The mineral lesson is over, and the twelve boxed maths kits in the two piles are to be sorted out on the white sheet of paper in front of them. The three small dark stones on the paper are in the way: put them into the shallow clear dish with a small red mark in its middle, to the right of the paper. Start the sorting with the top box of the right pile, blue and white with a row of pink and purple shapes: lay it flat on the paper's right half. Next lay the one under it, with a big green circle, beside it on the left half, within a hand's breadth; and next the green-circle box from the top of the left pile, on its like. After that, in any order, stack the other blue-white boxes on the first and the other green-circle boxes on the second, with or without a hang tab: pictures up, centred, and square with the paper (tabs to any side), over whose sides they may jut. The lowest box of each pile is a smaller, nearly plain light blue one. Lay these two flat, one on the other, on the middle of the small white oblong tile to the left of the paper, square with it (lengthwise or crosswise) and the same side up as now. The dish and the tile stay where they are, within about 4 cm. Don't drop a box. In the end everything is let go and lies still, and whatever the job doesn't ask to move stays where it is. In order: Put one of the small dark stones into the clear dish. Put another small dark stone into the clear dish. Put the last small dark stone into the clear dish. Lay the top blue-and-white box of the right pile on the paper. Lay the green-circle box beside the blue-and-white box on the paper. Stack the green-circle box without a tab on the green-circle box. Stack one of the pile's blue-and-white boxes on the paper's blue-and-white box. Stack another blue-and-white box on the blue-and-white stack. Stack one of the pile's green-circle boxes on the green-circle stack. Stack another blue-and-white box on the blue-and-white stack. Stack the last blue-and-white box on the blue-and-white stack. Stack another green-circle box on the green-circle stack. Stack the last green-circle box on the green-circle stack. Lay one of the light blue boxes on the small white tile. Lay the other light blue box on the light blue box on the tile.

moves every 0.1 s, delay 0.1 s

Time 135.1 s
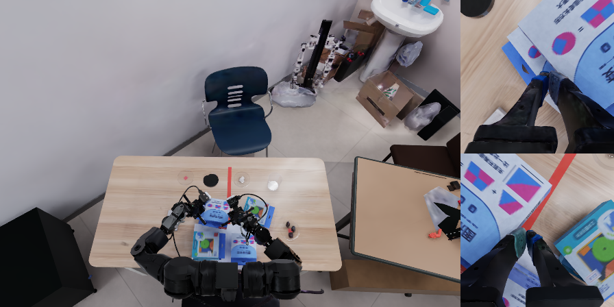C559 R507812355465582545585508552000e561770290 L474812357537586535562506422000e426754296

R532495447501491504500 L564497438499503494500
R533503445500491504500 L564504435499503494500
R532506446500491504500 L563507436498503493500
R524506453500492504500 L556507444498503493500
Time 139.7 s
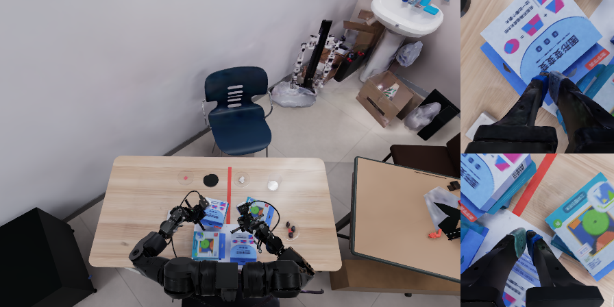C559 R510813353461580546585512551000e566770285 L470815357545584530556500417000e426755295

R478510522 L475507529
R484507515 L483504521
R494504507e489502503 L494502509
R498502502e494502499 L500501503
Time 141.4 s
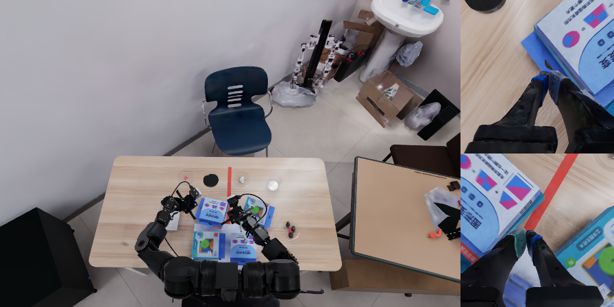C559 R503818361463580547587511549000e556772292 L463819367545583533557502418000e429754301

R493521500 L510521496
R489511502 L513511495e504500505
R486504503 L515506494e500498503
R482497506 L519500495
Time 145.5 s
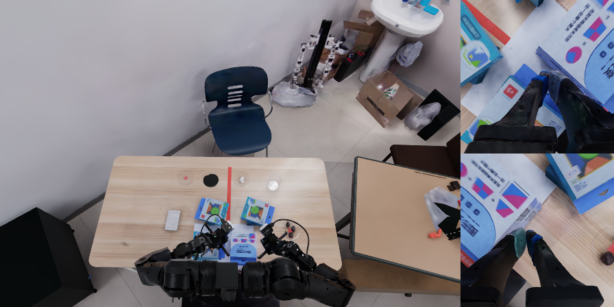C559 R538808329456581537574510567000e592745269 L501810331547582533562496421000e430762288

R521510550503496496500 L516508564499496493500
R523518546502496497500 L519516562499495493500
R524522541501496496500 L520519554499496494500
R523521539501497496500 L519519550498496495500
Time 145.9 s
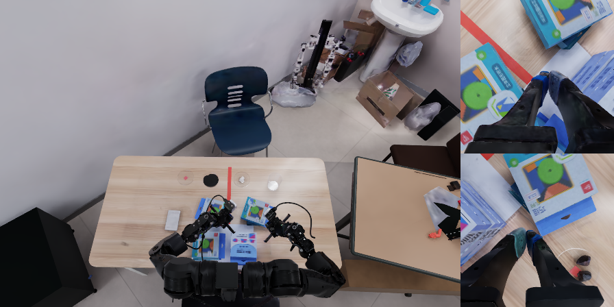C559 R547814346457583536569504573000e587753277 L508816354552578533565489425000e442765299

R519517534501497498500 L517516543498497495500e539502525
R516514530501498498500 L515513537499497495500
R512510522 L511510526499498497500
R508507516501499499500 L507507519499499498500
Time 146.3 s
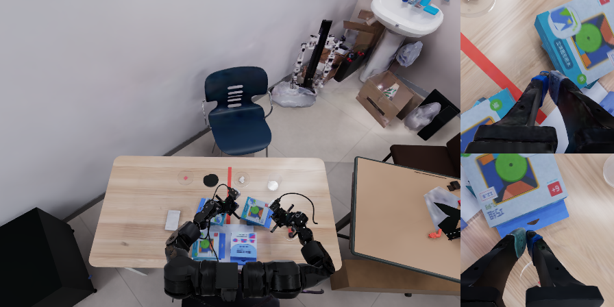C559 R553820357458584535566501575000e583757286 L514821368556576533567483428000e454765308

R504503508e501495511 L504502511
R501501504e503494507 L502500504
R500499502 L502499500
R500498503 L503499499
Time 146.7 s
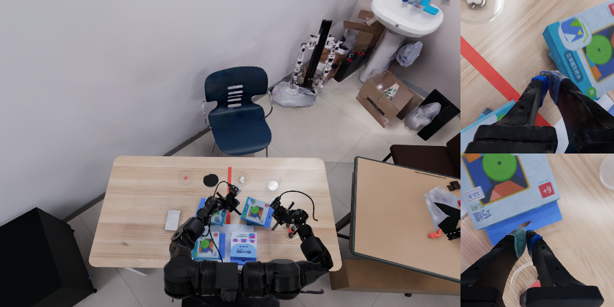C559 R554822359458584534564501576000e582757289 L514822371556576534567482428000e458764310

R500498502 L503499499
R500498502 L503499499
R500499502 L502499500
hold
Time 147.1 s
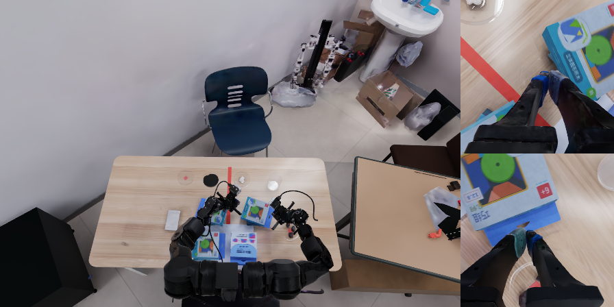C559 R554822359458584535565501576000e582757289 L515822371557575534567482428000e459764310

hold
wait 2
R499513499 L502513498
R498526497500501501500 L504526497
R495528496 L504528495
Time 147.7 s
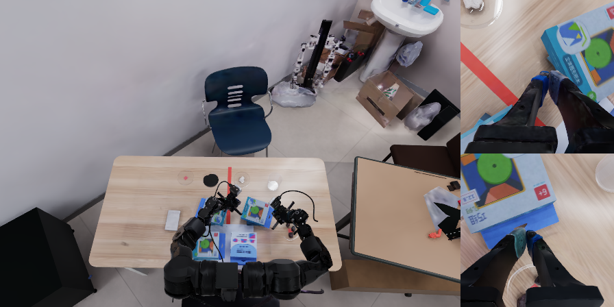C559 R554826359458583536565500576000e581758290 L516826371558574535567482428000e461764311

R494521498 L505523495
R491510503e495500510 L509510497
R488504505e497498510 L512504496
R484499506 L515500495
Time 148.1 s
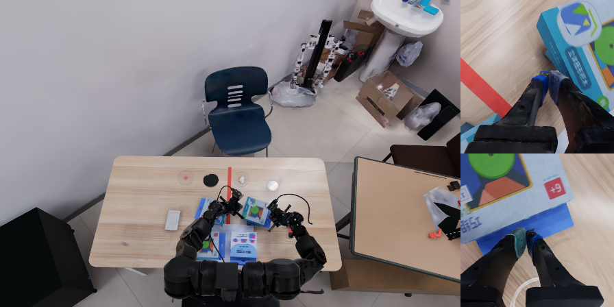C559 R550831359458584535565501576000e578760292 L519831369557575534567482428000e466764311

R482498506 L518499493
R481486504 L514488493
R481474502501499503500 L512477491498503498500
R471469500502496506500 L502472490498502496500
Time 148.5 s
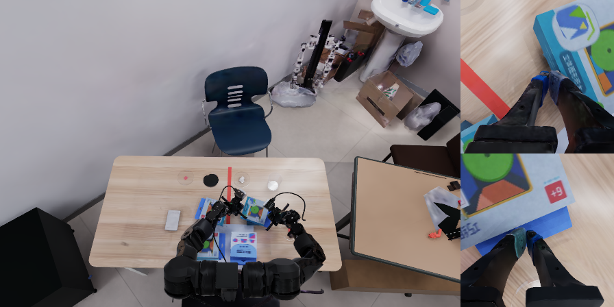C559 R550829360464587533567499574000e578759293 L519829368552578534569485429000e464765310

R462470501503495506500 L493473490498501496500
R446467495502493507500 L477470482495500496500e458500488
R436461491502491507500e499499505 L467464478493498496500e451496484
R427456487502489507500e495501507 L459461474493498496500
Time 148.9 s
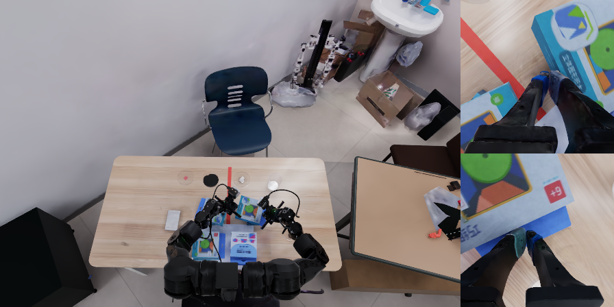C559 R541821359464587532565499576000e580758293 L509820365550580532572481433000e452765306

R426455484502488506500 L458462470493498496500
R423459477502489508500 L456466465493498497500
R424462472502489508500 L457470461493498497500
R428474462502488508500 L461482452492497497500
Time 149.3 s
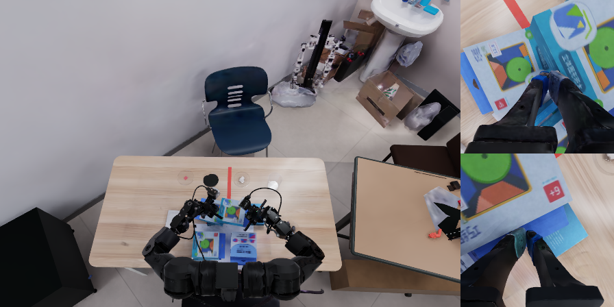C559 R516807351461588528557500583000e575761296 L484806354546584527578476442000e430758295

R432482457503487508500 L464491446492497497500
R439495449501487507500 L472505438491497497500
R444503445500488507500 L477513435491497497500e477469455
R454508449499490507500 L486517440492498496500e485473464
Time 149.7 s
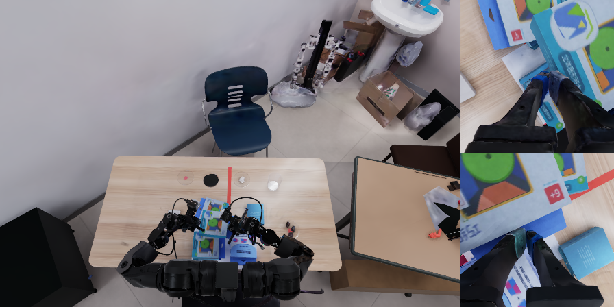C559 R497807336457587525546498589000e568766295 L465807335541588524584474452000e417747280

R461508455500491507500e484515481 L493517447493499496500
R472510472501494508500e489511484 L503518464495500495500
R477512483500496508500 L509519476496502494500
R483504493500497507500 L515511488498502493500
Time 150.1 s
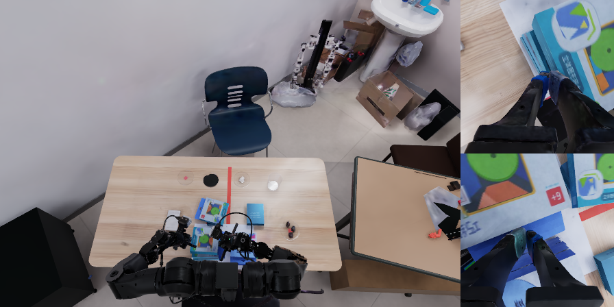C559 R491814324455587521540499591000e565770290 L459814323538590521586474456000e414740273

R484495496500497506500 L516503491498502494500
R484491497501498507500 L517498494499502494500
R484490497501498507500 L516497494499502494500
R484490497501498507500 L517497494498502494500
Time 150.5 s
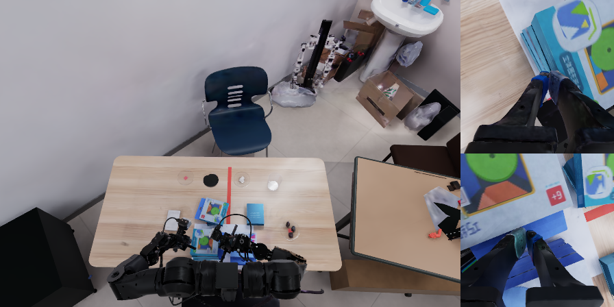C559 R491816324455587520540499592000e564770289 L459817322538590521586474456000e414742272

R484490498501498507500 L517497494498502494500
R484490498501498507500 L516497493499502493500
R484490498501498507500 L516497494499502493500
R484490497501498507500 L516497494499502494500
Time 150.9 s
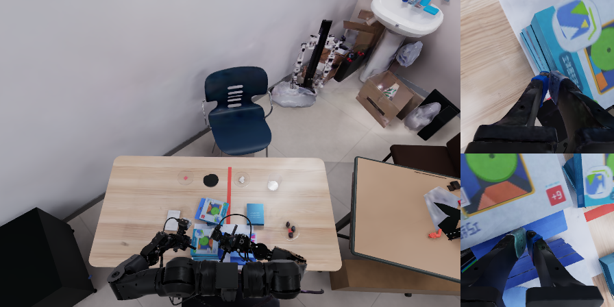C559 R491817324455587520540499592000e564770289 L459817322538590520586473456000e414742272

R484490497501498507500 L516496494499502494500
R484489497501498507500 L516496494499502494500
R484490495501497507500 L516498491499501494500
R484490493501496507500 L517500488499500494500
R484490493501496507500 L517500488498501494500
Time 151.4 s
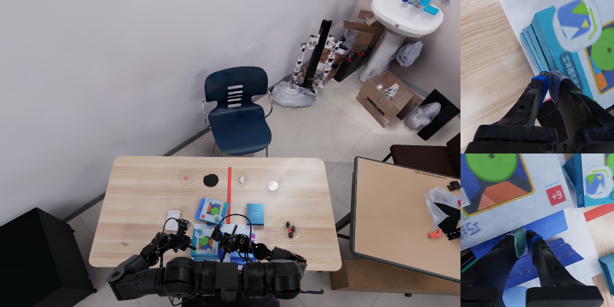C559 R491817323456587520539499592000e565770289 L459817322538590522587474457000e414742272

R484491495501497508500 L516500490498502494500
R488495497501497508500 L511501493498502494500
R494500498501498507500 L506504495498502494500
R502501499500499506500 L499502496499502494500
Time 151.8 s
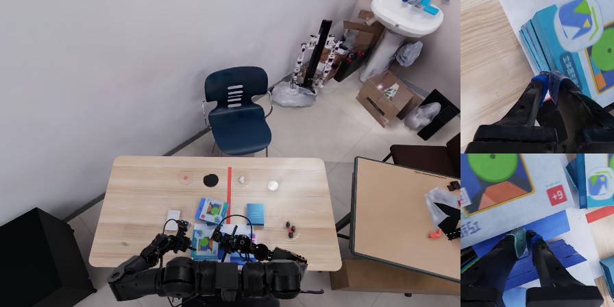C559 R491817323453586520538499593000e566769289 L459818321539590521586472457000e414741272

R509500499499499504500 L492500497499501496500
R509487498 L490487498
R507474499 L489476499
R501476512500504502500 L492477516501502501500e498494501
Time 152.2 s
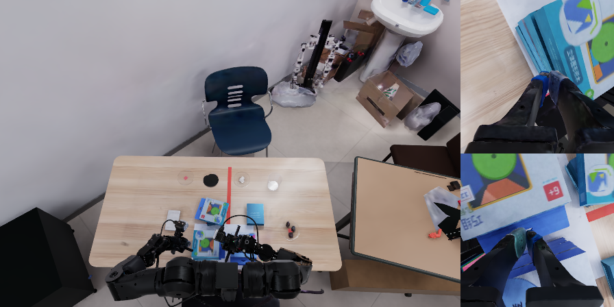C559 R493813322449584518536502593000e569768289 L457814320545587519583467456000e414740272

R498483527500509503500 L493486531502504502500e506520504
R499492539500514504500 L497493549505504501500
R502498543499516504500e487506503 L499496558506505501500
R508509544499518504500e488506500 L506505562506505501500
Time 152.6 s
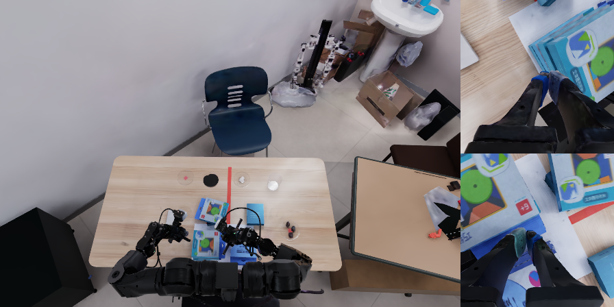C559 R494809335449582526551504586000e567768290 L455811335544588519581471449000e418747278

R511517542499518504500 L510514561505505501500
R515523538498516503500 L513518555504506501500
R514523536498515504500 L512518552504505501500
R513518533499513503500 L511515544503504501500
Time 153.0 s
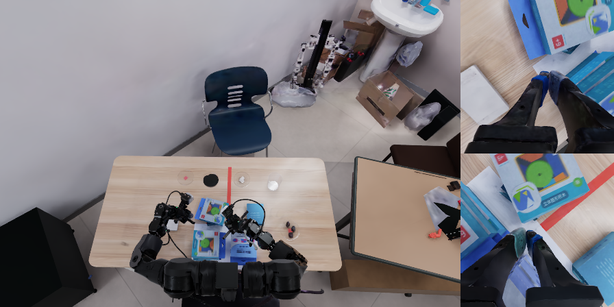C559 R498816349451579536567509574000e564770291 L459817354544588520577475441000e427758292

R511516526499511502500 L509513536502503501500
R506510518500507502500 L505509525
R504507512500505502500 L503507518501501501500
R502503506 L501504509
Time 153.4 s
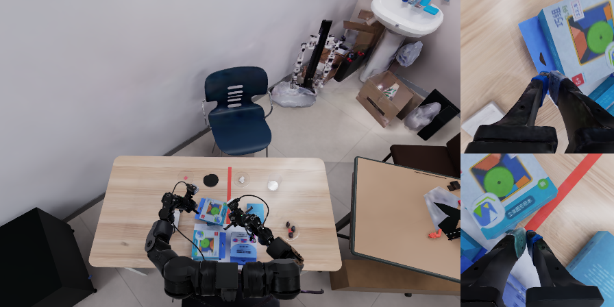C559 R503821358453578542576511564000e561770293 L462822366544587521574478437000e437759304

R501501503 L500501503
hold
hold
hold
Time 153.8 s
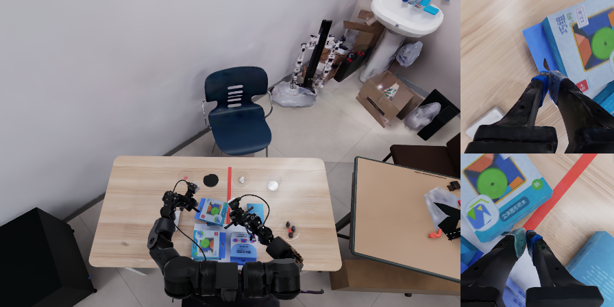C559 R503822359454578542577512563000e560770293 L463822368544587521574479437000e439759306

hold
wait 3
R499513500 L502513500500501500500
R498525499500501500500 L505525500
R498527498 L508526497
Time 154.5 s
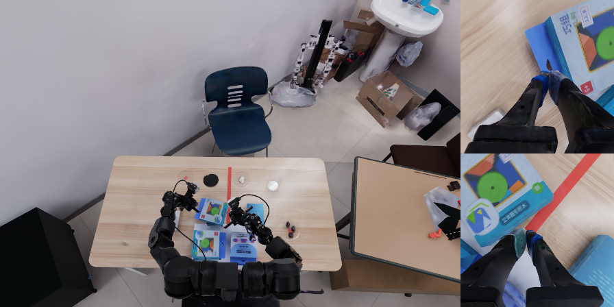C559 R502824360452576544577512562000e559770294 L463825368544587522574479436000e440759307

R495522498 L509520497
R490512501 L511510498
R488505503 L514504497e499500500
R484500504 L518499496e495500496
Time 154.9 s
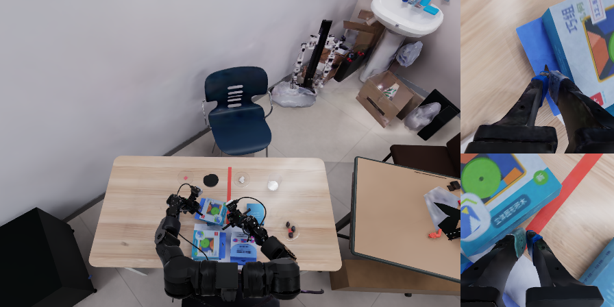C559 R500831360454577543578513561000e554771295 L466832367543588521574479436000e444760309

R482498504 L519499493
R484484501 L518486493499502498500
R486470498501497502500 L517475492499503496500
R485458495503494504500 L517465491499499493500
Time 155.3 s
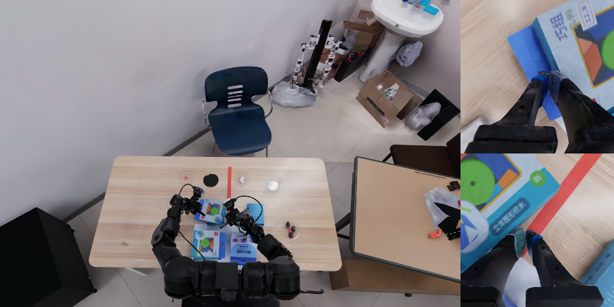C559 R500829361459581542580509560000e553771296 L467828365538590520576481438000e439759306

R484455491504491505500 L517463488498496493500
R484452484505488505500 L517460479497494492500
R484449478505487505500 L516457473497493492500
R480454469505486506500 L513462463496492492500
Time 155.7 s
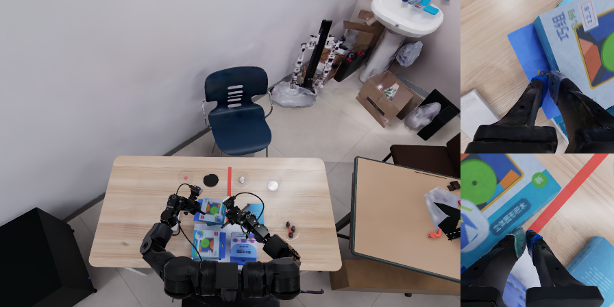C559 R499814357456580540573506568000e560770295 L467814359538590520583476450000e430757297

R478461461504485506500 L511469456496493492500
R474474448504484505500 L508481443494493491500
R472480442505484505500e506505476 L505487436493491491500
R472487441503484506500e504506475 L504494436493492492500
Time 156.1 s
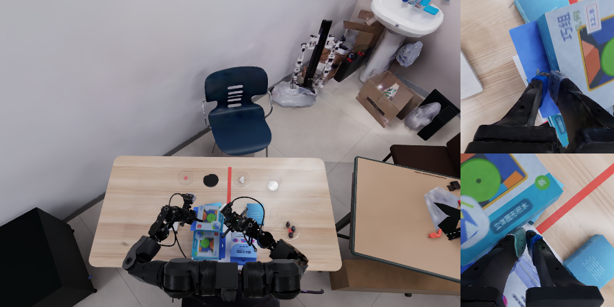C559 R495805342451578538562500579000e565769290 L463806341538590521589470467000e420750283

R474489445502485506500 L506496442494494492500e486474459
R477492457502488506500 L508498454495496492500e494482468
R479493465501490506500 L510500462495497492500
R481499476501493507500 L513506474497499493500
